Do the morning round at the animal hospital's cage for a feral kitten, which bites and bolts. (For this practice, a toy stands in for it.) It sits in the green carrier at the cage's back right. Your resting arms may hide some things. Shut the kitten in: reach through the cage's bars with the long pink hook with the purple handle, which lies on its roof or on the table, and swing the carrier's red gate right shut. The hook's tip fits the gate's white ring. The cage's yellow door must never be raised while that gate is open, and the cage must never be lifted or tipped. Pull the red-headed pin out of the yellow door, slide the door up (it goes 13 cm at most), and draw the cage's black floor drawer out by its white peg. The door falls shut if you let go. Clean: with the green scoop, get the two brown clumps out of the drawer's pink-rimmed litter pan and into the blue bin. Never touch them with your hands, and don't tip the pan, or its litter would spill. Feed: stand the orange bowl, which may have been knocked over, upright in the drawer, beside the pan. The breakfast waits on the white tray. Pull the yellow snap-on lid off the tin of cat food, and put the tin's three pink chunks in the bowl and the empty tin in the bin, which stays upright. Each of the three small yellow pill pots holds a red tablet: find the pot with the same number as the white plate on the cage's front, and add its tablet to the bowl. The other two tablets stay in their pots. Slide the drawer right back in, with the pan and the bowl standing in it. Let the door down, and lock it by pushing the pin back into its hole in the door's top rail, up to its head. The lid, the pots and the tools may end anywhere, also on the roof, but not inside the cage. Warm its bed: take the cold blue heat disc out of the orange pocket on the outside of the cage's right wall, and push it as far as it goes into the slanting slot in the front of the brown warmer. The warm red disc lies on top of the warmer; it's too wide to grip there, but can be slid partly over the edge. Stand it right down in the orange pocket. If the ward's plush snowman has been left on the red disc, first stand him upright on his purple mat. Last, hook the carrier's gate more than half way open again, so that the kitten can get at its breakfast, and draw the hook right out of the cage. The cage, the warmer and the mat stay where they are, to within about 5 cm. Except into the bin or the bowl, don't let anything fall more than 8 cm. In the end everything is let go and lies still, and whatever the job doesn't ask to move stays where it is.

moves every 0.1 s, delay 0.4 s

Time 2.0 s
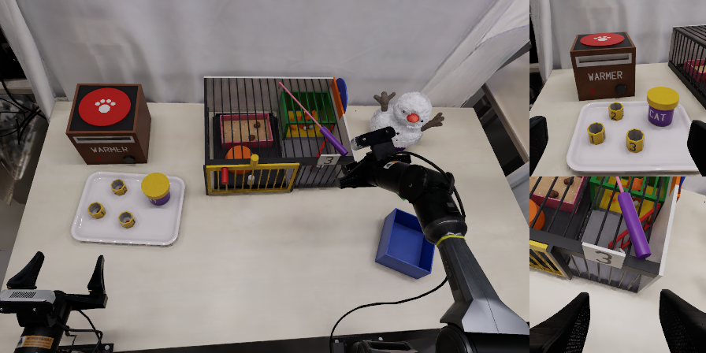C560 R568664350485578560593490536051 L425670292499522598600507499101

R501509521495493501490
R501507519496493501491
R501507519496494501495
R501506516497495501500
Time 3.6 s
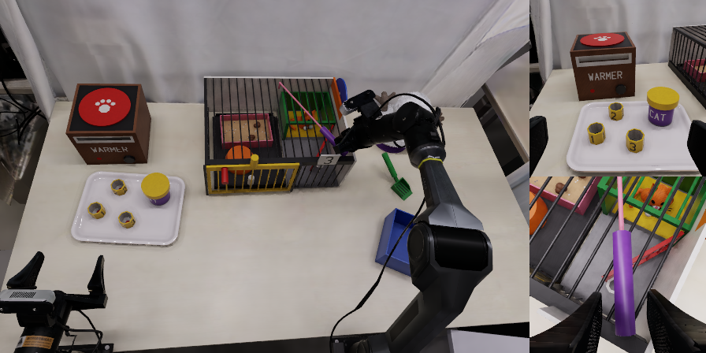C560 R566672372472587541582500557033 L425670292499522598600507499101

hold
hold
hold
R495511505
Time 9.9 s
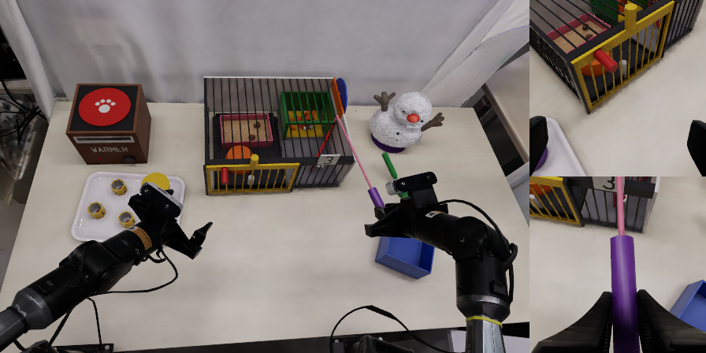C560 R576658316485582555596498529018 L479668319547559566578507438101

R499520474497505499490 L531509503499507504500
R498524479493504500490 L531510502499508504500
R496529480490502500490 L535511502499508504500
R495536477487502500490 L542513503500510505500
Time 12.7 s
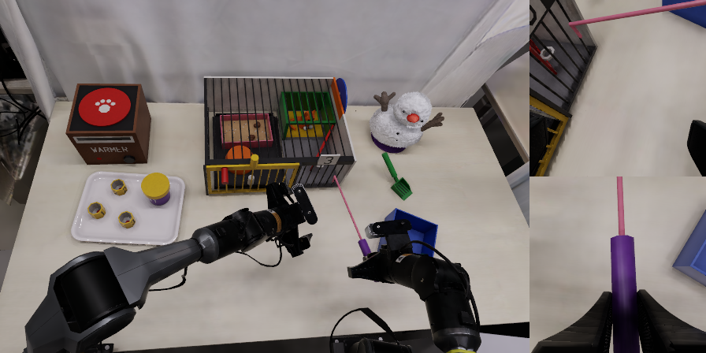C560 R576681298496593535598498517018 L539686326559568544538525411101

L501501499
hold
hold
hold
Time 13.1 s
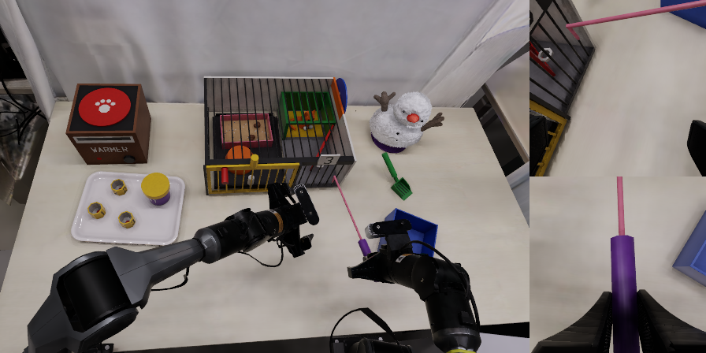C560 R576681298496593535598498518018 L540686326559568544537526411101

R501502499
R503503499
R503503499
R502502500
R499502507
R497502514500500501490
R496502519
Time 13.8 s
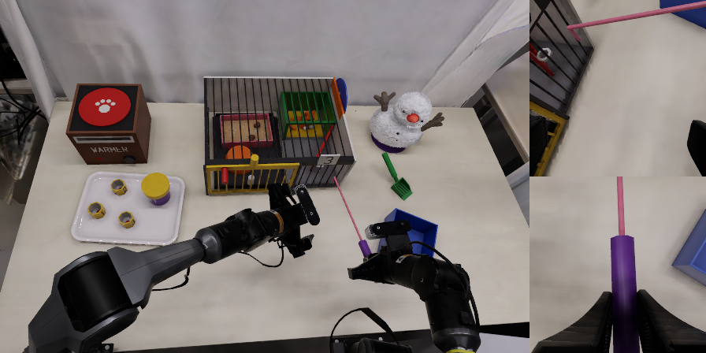C560 R577682298496594535598498518018 L540686326558568544537526411101

R495500521
R496498523
R497498523
R500499525502500500490
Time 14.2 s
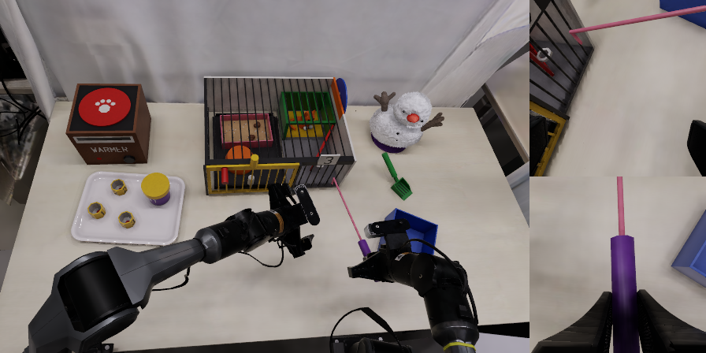C560 R577684299496594533598498519018 L540686326558568544537526411101

R501499526503499499490
R502499523503499499490
R501498521503498500490
R501498518502498500490
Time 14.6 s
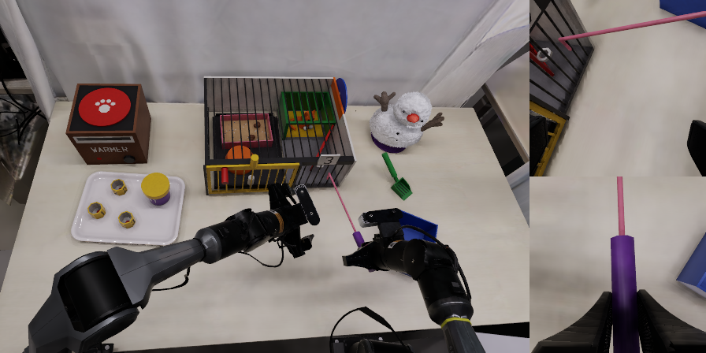C560 R575686305495595532598499519018 L540686326558568544537526411101

R500497516502498500490
R499497514
R499497514502499500490
R499497514
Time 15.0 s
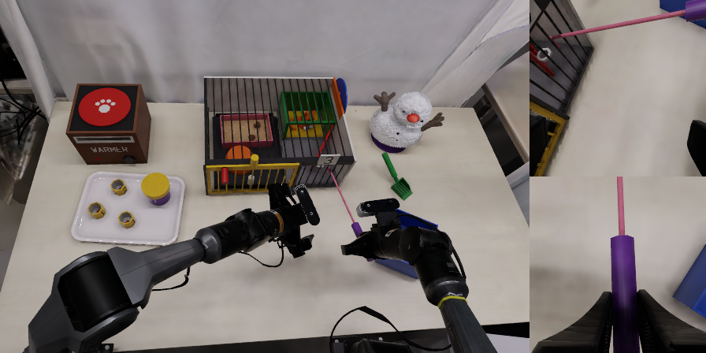C560 R576687311495594532598498520018 L540686326558568544537526411101

R500496514502498500490
R500496511
R499495508
R499495506
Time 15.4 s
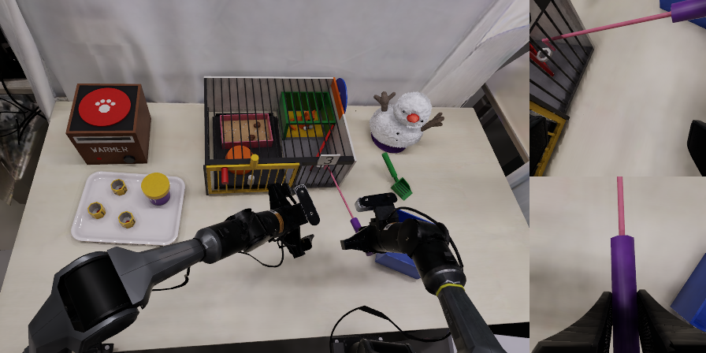C560 R576688314495595532598498521018 L540686326558568544537526411101

R499495505
R499495505
R498495505
R499496504
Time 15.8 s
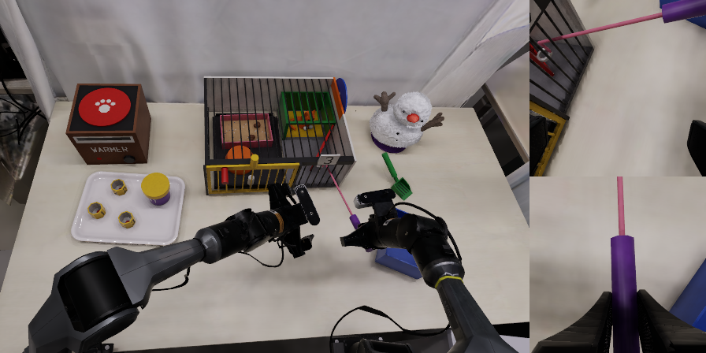C560 R576688316495595532597498523018 L540686326558568544537526411101

R499497502
hold
hold
hold
R497498503500501501490
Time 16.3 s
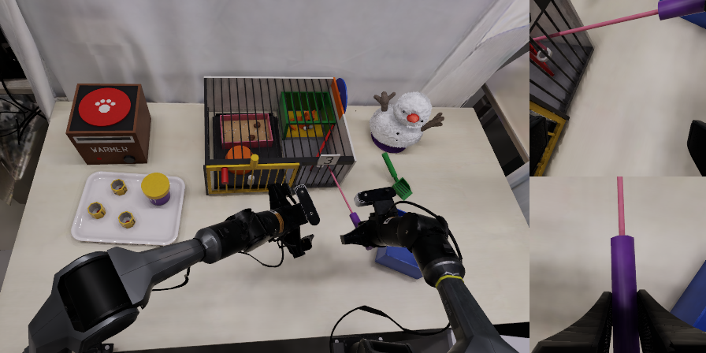C560 R576687317494594533597498523018 L540686326558568544537526411101

R493496506
R494497505
R496500502
R500509498
R501516497498500501490
R502521496
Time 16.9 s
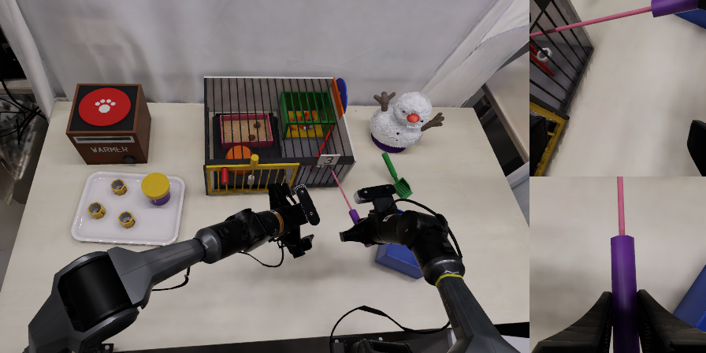C560 R575686319494594535597498523018 L540686326558568544537526411101

R501525494
R501519494
R501512495
R511507501498494499490
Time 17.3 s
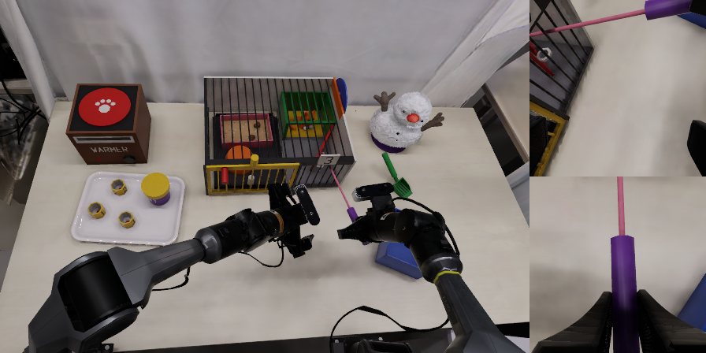C560 R574686320493593535598499522018 L540686326558568544537526411101

R521506506498487499490
R526504512498481499490
R525502515499479499490
R520501519499479500490
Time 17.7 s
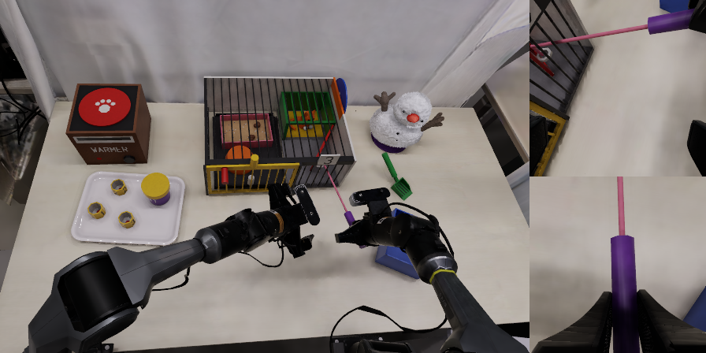C560 R574691319492594535597499523018 L540686326558568544537526411101

R515502523498480500490
R506501526498482501490
R499501527498485501490
R490502526498490501490
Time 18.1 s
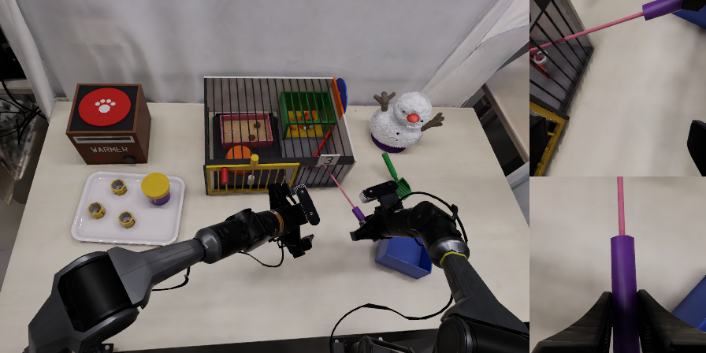C560 R582692325488594533592498540018 L540686326558568544537526411101

R484501525499494501490
R479501524
R478501523499501501490
R477501522498504501490
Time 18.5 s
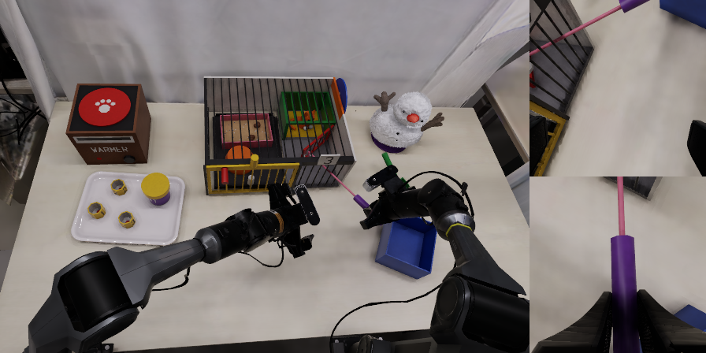C560 R585692335483594530582497557018 L540686326558568544537526411101

R479501521499505501490
R484501515499504500490
R488502512499504500490
R490501511499504499490
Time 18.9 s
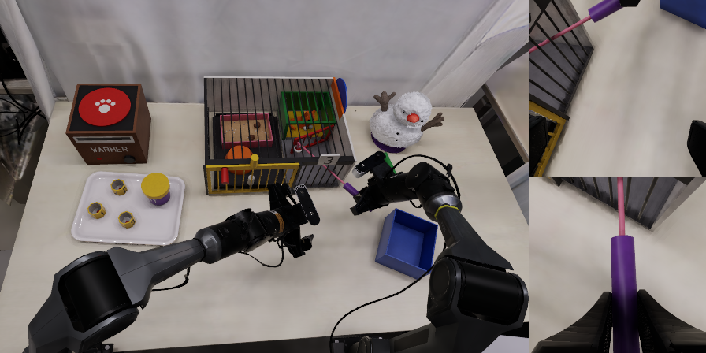C560 R580692342481594529581498559018 L540686326558568544537526411101

R492501509500504499490
R495502505
R499502502
R502497500500500500490
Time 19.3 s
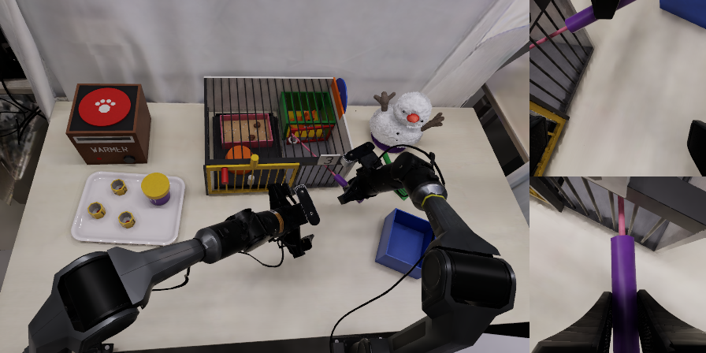C560 R573692348481594529584500555018 L540686326558568544537526411101

R504493499501500501490
R504489498502500501490
R503486497503500502490
R503487497
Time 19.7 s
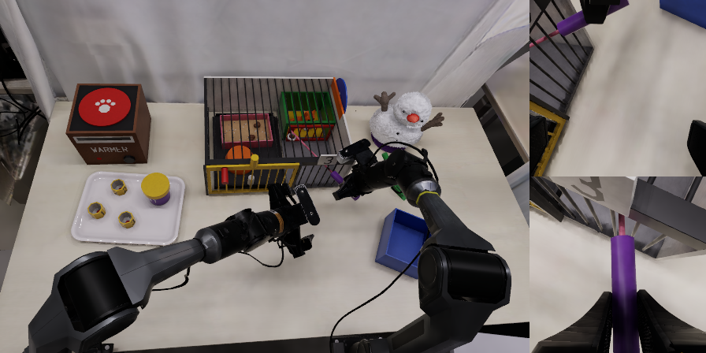C560 R571692350482594530585499553018 L540686326558568544537526411101

R502492497
R501496497
R501497497
R501497497
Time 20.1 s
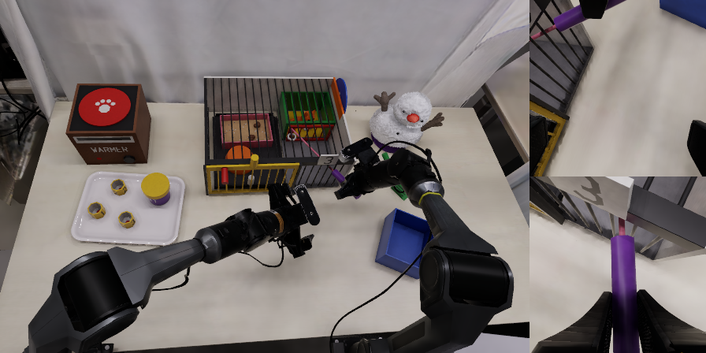C560 R572690350482593531585499553018 L540686326558568544537526411101

R501497497
R501498497
R501500497
R500501497
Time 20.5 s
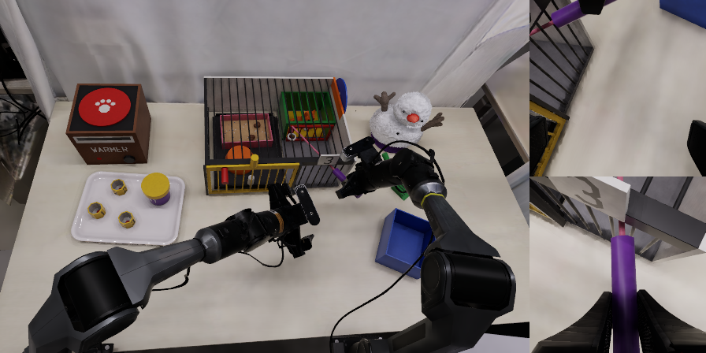C560 R572689350481593532585499553018 L540686326558568544537526411101

R500502497
R499502498
R500502498
hold
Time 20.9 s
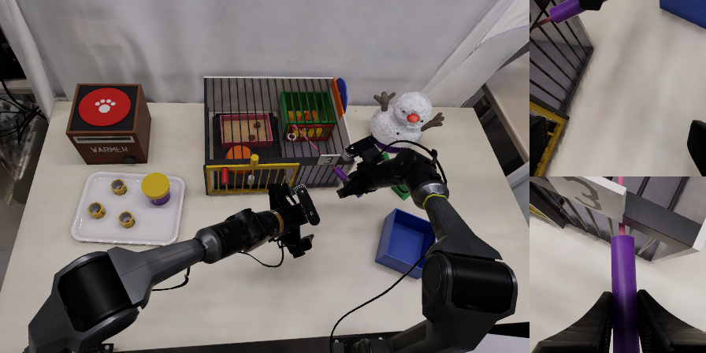C560 R572688350481592533585499553018 L540686326558568544537526411101

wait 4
R502500497 L496498501499498499500
R505500493 L491496503498495499500
R512498484 L483491507495488498487
R517497477 L478484511494482497487
R519496468500501500490 L473482514493478497485
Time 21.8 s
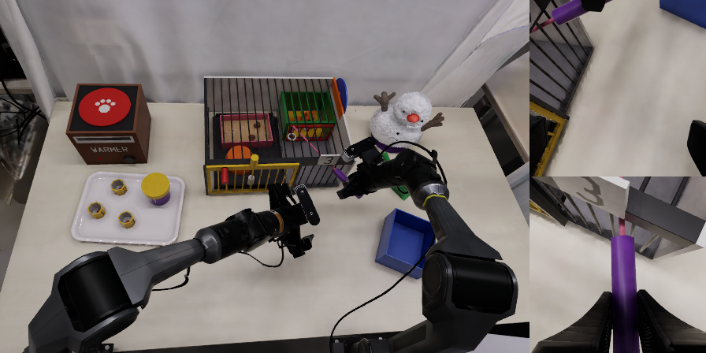C560 R572688349481593532585499553018 L540686326558568544537525411101

R518495464499502499490 L471484515494476498491
R512496473 L477489512496483499495
R505497471499506500490 L477491512497482499492
R502498466499511499490 L475491512497481498493
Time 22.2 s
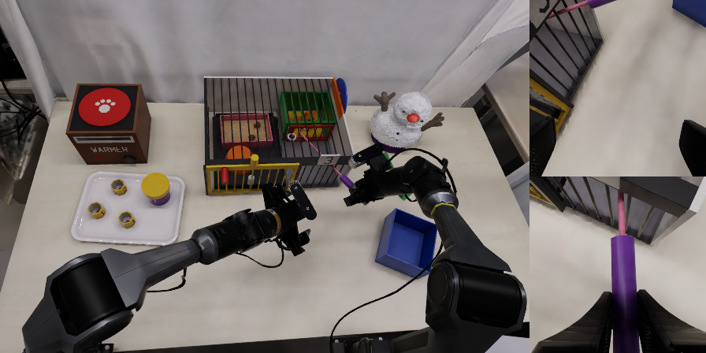C560 R577688344481593532585499552018 L537684326554569547548520415087

R501500473499510499490 L479492510498484498500
R499499473499512499490 L478492508498483498493
R495498470500513499490 L476494508498482498493
R495498476500511499490 L480495507499485499500
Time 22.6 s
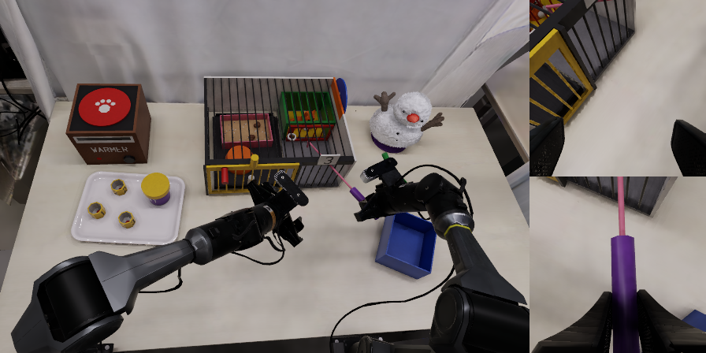C560 R580686335482593532586500550018 L531682329546571553563515424077

R492498474500512499490 L477495508499483498493
R488498471499513498490 L474495509500481498493
R490498477500511499490 L479495507500484498500
R492497474499510499490 L476495508501483498493
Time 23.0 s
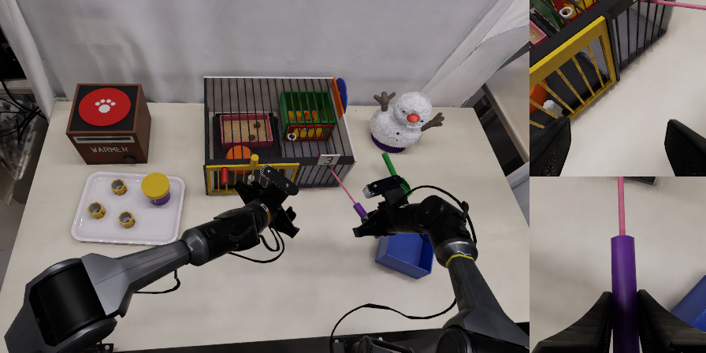C560 R580685322486594533593501536018 L524680332536572559579510439067

R492496469499508499490 L473495508501481498494
R497495461499506499490 L468495509502477497491
R503495457499504499490 L466495509503476496494
R505496469 L475496507503483497500
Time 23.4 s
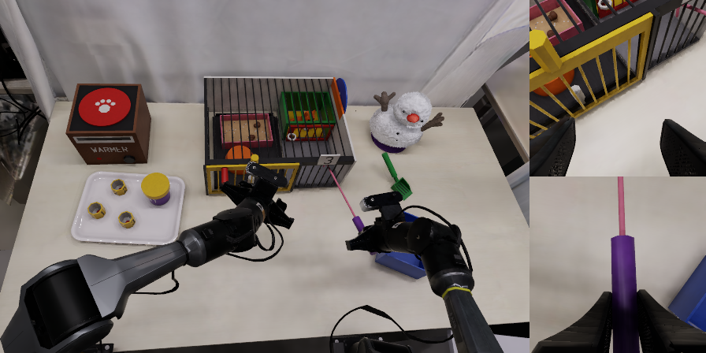C560 R577684313491594534597500524018 L517680335527572564589508455059

R502484481505500499490 L476496507504484497494
R497471489511500500490 L474495508504483498494
R495467493513500501490 L473494508504483498500
R499468509512498502490 L472495507505483498494
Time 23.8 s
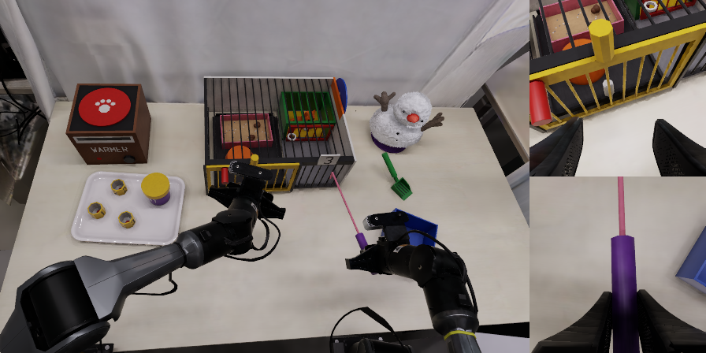C560 R576682302494594534598500518018 L510679337515571569596505474050

R503469526511496502490 L472495506505484498494
R506468537511494502490 L471495507506483497500
R504476543506493502490 L479494505505488498500
R503483548502491502490 L486494504504493500500
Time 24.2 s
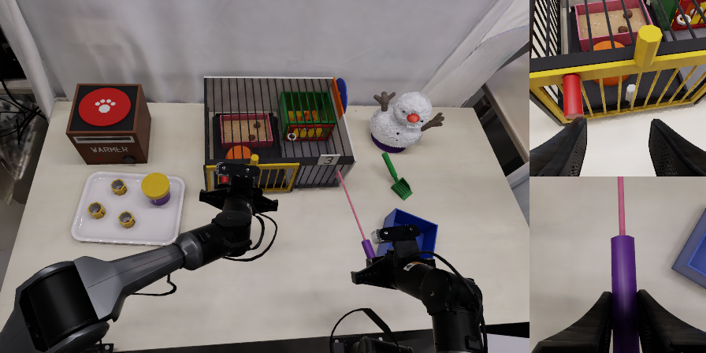C560 R576675296493590543599499517018 L503679338504568573600501493043

R502488550499491501490 L492494503502497501500
R501491539500493501490 L493495502
R499494539500493500490 L494495502
R498495542499492499490 L494495502
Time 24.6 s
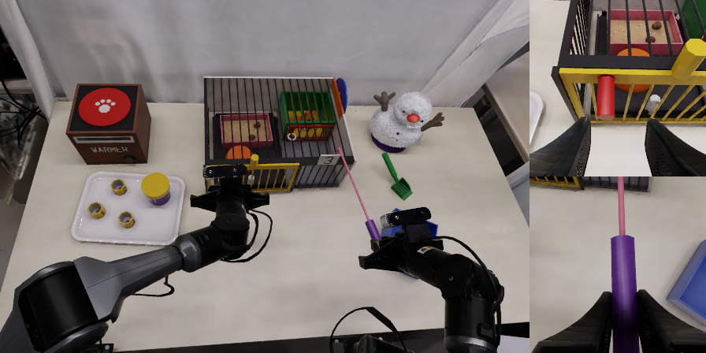C560 R576667305487586549597501524018 L497679339496565575600498507039

R497496549498491499490 L495496502
R498496539499494499490 L496497502
R497498538500494499490 L497498501
R495500541500494499490 L498499501
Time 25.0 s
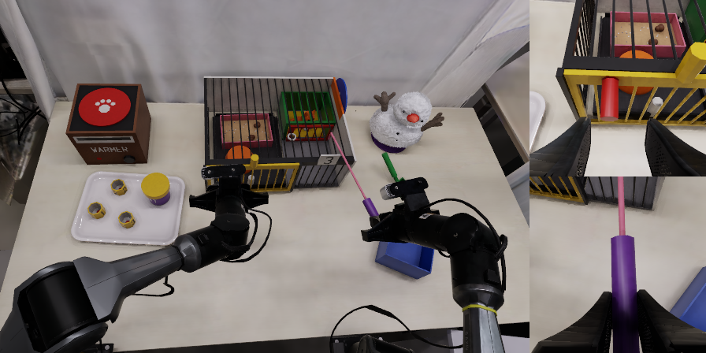C560 R576665317482588545595504531018 L496679339495565576600498509039

R494501547499493499490
R495500537500494499490
R494501537501494499490
R492502539501494498490
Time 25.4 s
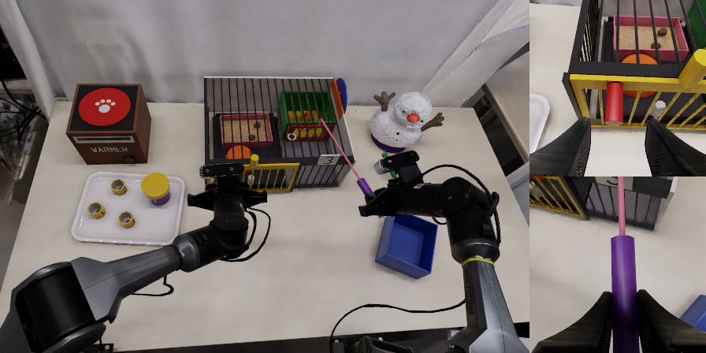C560 R575665330479588542593504538018 L495678340494564576600499509039

R490503545501493499490
R492502535501495499490
R492503535501495499490
R489503538502494499490
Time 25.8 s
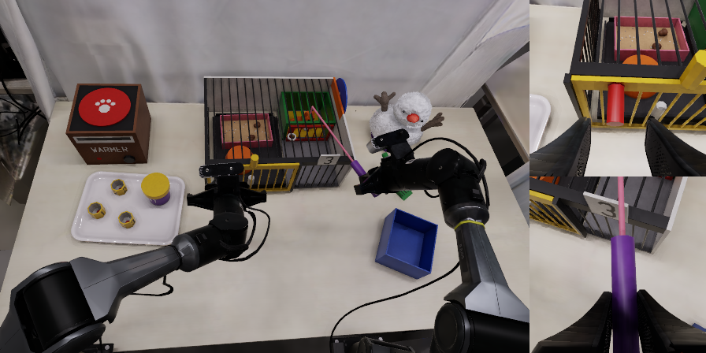C560 R573665342477589540590504543018 L495678340494564576600499509039

R487503544503494499490
R490503534502495499490
R489504534503495499490
R487505537504495499490
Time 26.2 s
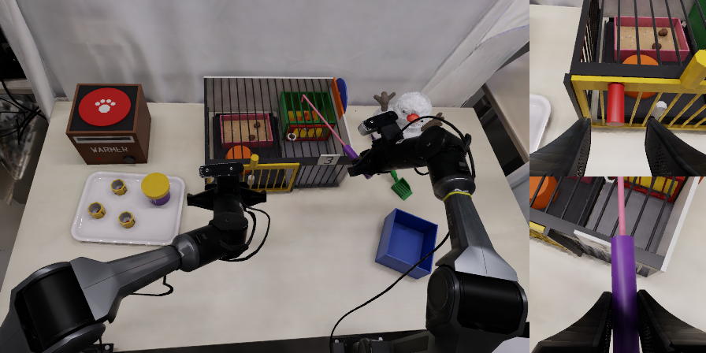C560 R571666354475589539588504548018 L495678340494564576600499509039

R486506540505494500490
R488504533504496500490
R491510522504497500490
R493513514503498500490
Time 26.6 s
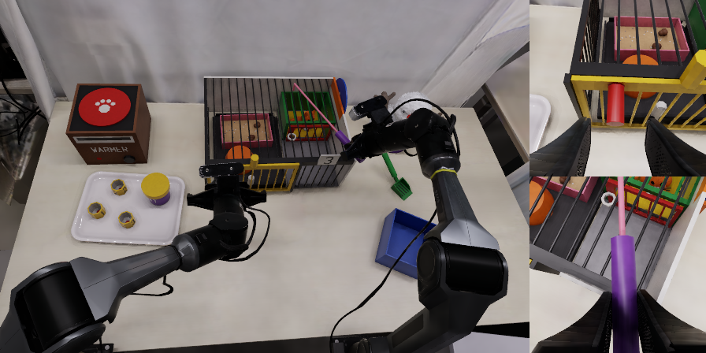C560 R568668365474588540585502552018 L495678340494564576600499509039

R494516511503499500490
R495517508
R495516507
R495512506
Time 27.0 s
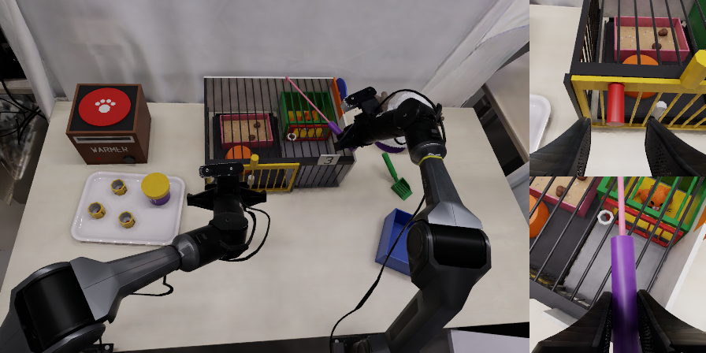C560 R565671373472587541583501556018 L495678340494564576600499509039

R495510506
R495510505
R496512504
R496513504
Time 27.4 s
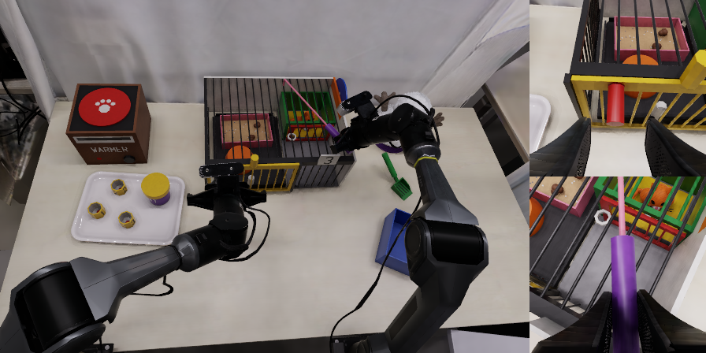C560 R565676375472586542583500556018 L495678340494564576600499509039

R496511503
R497508503
R497505503501500500519
R497503504501500500519
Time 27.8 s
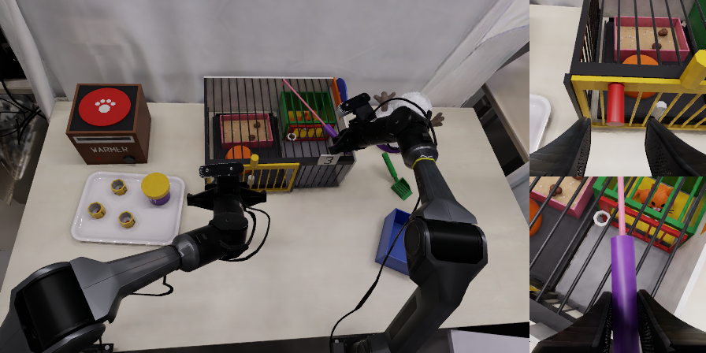C560 R565677375471586543583500556018 L495678340494564576600499509039

R497503504501500499516
R497503503
R498502502
R500502501
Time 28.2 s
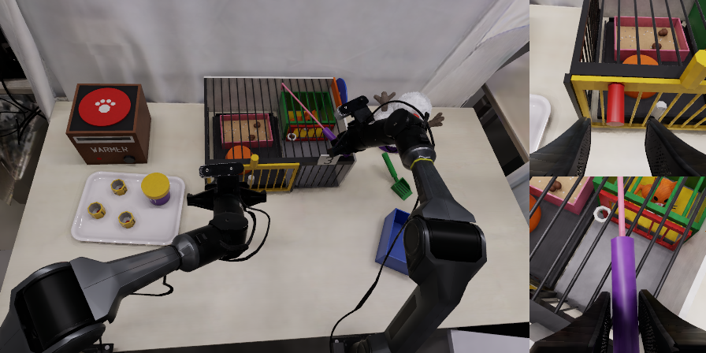C560 R565679375471586542583500556027 L495678340494564576600499509039

hold
hold
hold
hold
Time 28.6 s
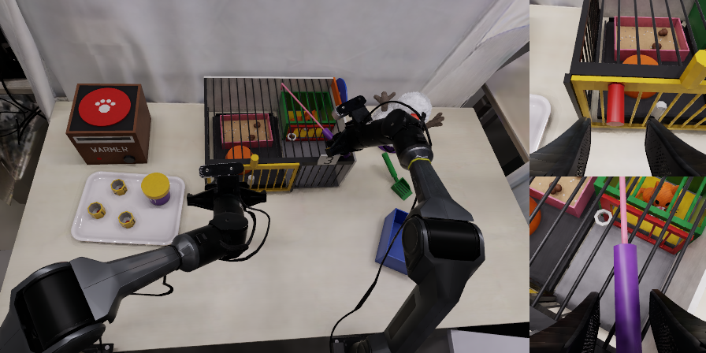C560 R563680376471586543583500556036 L495678340494564576600499509039

hold
hold
hold
hold
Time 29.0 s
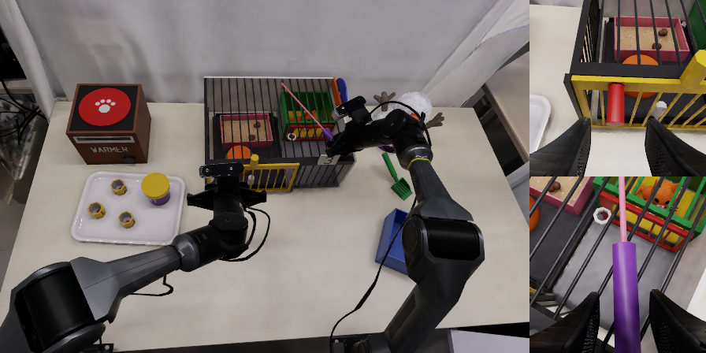C560 R564680376472586542583499556036 L495678340494564576600499509039

hold
R504490495 L500506507
R508481490 L499512514
R510473485 L499517519
R511467482 L501519521
R510475487 L502516519
R507486491 L503512516
R504494494 L504508512
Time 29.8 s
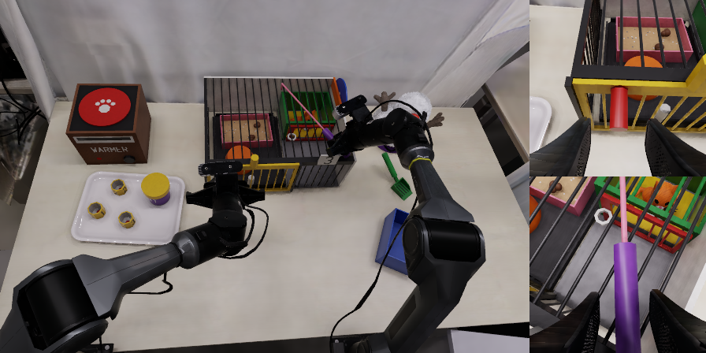C560 R564678375472586542582499557036 L494680342493564576600500509039

R503497495 L504505509
R504497496 L504503506
R503497496 L504502505
R503497496 L504501504
